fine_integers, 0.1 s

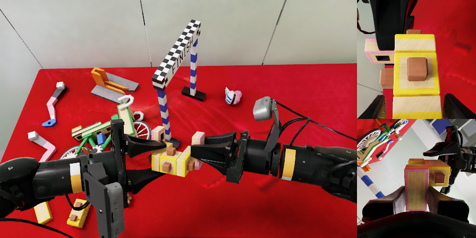R 208 -31 276, 28 94 -19, -70 33 63, 31. L 192 48 263, 30 -90 -32, -65 5 -76, 47. Camera 13 -3 693, 52 3 -85, -1 -100 -4
20811,-3083,27630,-5784,19113,13768,3099,19228,4795,26320,11168,-21365,17110,4661

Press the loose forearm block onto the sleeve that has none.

20628,-3003,27648,-5808,19099,13778,0,19231,4798,26322,11168,-21364,17111,4844
